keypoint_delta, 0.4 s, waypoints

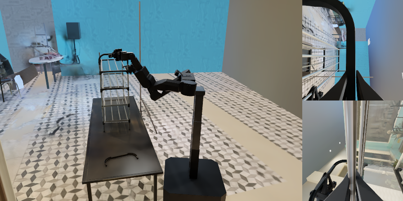R -275 458 2225, -92 -27 -28, -26 96 -5, 6. L -337 303 2045, -68 0 74, 0 -100 0, 13. Base. Camera 1074, 0 34 94, 100 0 0

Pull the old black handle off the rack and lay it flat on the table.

R500500500498506500502494500 L500488501499514500499488500 B500500500
